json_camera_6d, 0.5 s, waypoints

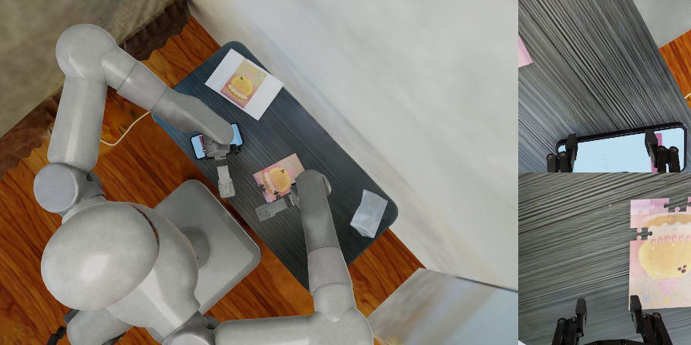R 124 74 1259, 0 12 99, -46 -88 11, 45. L -110 -56 1299, 0 13 99, -98 20 -2, 69. Camera 1330, 0 -13 -99
{"right": {"position": [0.124, 0.074, 1.259], "rotation": [-0.886, 0.460, -0.056, -0.463, -0.879, 0.110], "gripper": 0.045}, "left": {"position": [-0.110, -0.056, 1.299], "rotation": [0.206, 0.970, -0.127, -0.978, 0.205, -0.023], "gripper": 0.069}}

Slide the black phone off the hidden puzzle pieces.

{"right": {"position": [0.124, 0.074, 1.259], "rotation": [-0.887, 0.459, -0.055, -0.463, -0.880, 0.110], "gripper": 0.044}, "left": {"position": [-0.119, -0.054, 1.300], "rotation": [0.318, 0.940, -0.126, -0.948, 0.314, -0.047], "gripper": 0.070}}
